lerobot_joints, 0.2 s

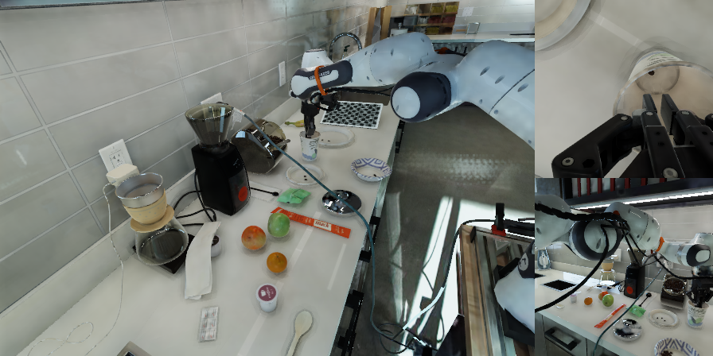R joints -31 66 -7 -43 8 115 -68, 683 -464 95, 8 -5 -100, -51 86 -8, 13. Camera 303 535 593, 43 -72 -54, -88 -47 -7
{"j1.pos": -31.2, "j2.pos": 66.3, "j3.pos": -6.9, "j4.pos": -43.1, "j5.pos": 7.5, "j6.pos": 114.9, "j7.pos": -67.7, "grip.pos": 15}

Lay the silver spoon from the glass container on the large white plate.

{"j1.pos": -32.0, "j2.pos": 63.1, "j3.pos": -6.2, "j4.pos": -41.5, "j5.pos": 8.4, "j6.pos": 109.4, "j7.pos": -69.9, "grip.pos": 18}
